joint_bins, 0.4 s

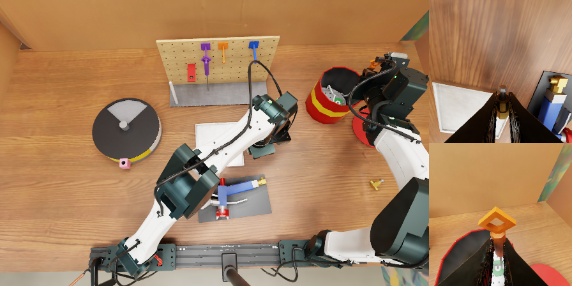R joints -21 95 59 13 -6 -5, 472 -413 207, 89 -23 -40, -23 -97 4, 13. L joints -48 137 120 -74 1 27, 307 -97 61, -2 0 -100, -96 -26 2, 15. Camera 68 26 801, 34 0 -94, -3 -100 -1

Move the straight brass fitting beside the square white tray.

129 132 123 137 129 129 0 125 139 128 135 129 132 0
